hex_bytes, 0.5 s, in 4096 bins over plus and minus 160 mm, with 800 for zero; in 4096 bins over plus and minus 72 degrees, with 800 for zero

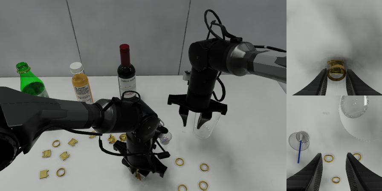R 134 451 365, 0 100 -1, 96 0 -27, 29. L -13 531 261, -1 100 -2, 85 0 -53, 24. Camera 561, 0 69 72, 100 0 0

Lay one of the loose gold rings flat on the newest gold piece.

7FE8008097FE7FE800B477F27FA7FD800800800CF9
